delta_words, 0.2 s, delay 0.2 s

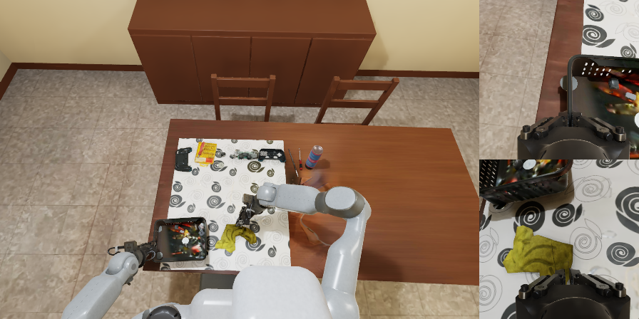R -13 1327 335, -44 87 -21, -1 23 97, 9. L -388 1296 251, 9 86 50, 99 -14 6, 6. Camera 1347, 0 89 47, 100 0 0

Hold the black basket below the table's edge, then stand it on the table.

R away 1 tipaway 0 open 11 L left 1 down 17 away 2 tipaway 0 close 6
